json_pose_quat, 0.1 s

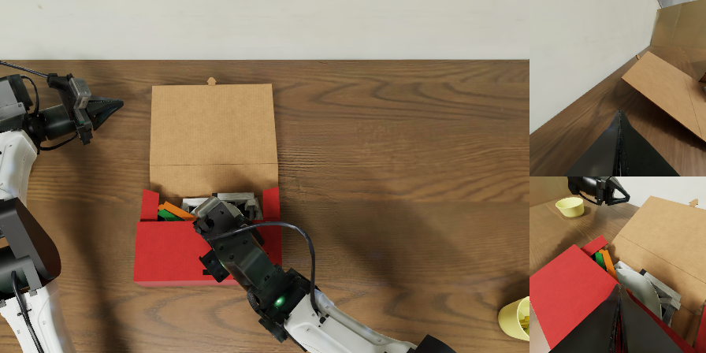R 343 102 92, 62 57 -54, 68 -74 0, 0. L 597 305 86, 49 -85 -22, -87 -50 -1, 0. Camera 151 3 818, 37 0 -93, 1 -100 0
{"right": {"position": [0.343, 0.102, 0.092], "rotation": [0.173, -0.818, -0.319, -0.447], "gripper": 0.000}, "left": {"position": [0.597, 0.305, 0.086], "rotation": [0.310, 0.672, -0.395, 0.544], "gripper": 0.000}}

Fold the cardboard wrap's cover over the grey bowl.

{"right": {"position": [0.330, 0.094, 0.066], "rotation": [0.164, -0.831, -0.333, -0.415]}}
